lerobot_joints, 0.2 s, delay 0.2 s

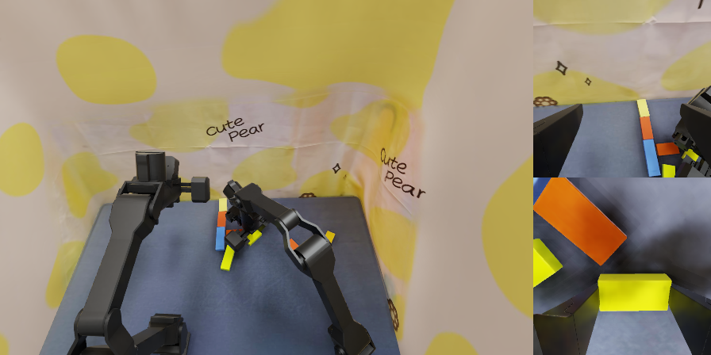R joints 40 130 101 -60 0 -8, 331 50 16, 1 1 -100, 75 -66 0, 52. L joints 0 69 73 -45 0 -1, 344 231 288, 76 0 -65, 1 -100 0, 86. Camera -98 -28 877, 63 4 -78, 5 -100 -1
{"right_j1.pos": 40.4, "right_j2.pos": 130.2, "right_j3.pos": 101.0, "right_j4.pos": -60.4, "right_j5.pos": 0.0, "right_j6.pos": -8.5, "right_grip.pos": 60, "left_j1.pos": 0.0, "left_j2.pos": 68.5, "left_j3.pos": 73.2, "left_j4.pos": -45.3, "left_j5.pos": -0.1, "left_j6.pos": -0.5, "left_grip.pos": 99}

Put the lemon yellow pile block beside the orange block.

{"right_j1.pos": 40.3, "right_j2.pos": 130.1, "right_j3.pos": 100.8, "right_j4.pos": -60.4, "right_j5.pos": 0.0, "right_j6.pos": -8.7, "right_grip.pos": 82, "left_j1.pos": 0.0, "left_j2.pos": 68.5, "left_j3.pos": 73.2, "left_j4.pos": -45.3, "left_j5.pos": -0.1, "left_j6.pos": -0.5, "left_grip.pos": 99}
